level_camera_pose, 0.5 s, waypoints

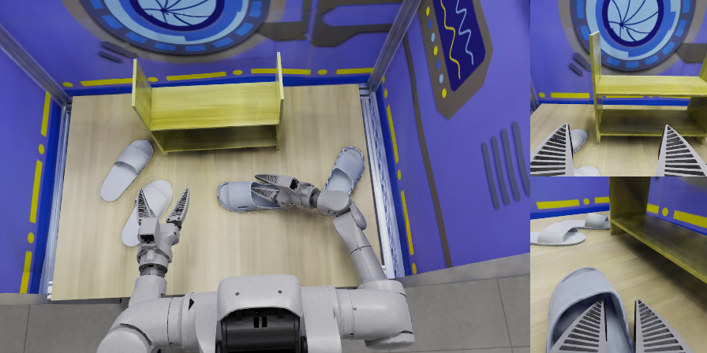R -42 1355 397, -79 50 35, 41 0 91, 38. L -290 1090 294, -4 38 92, 100 1 5, 119. Camera 1398, -1 95 30, 100 1 0
R489839349421550535541500591038 L427772323496538592600501505119

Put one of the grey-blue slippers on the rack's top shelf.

R489839350421550535541500591037
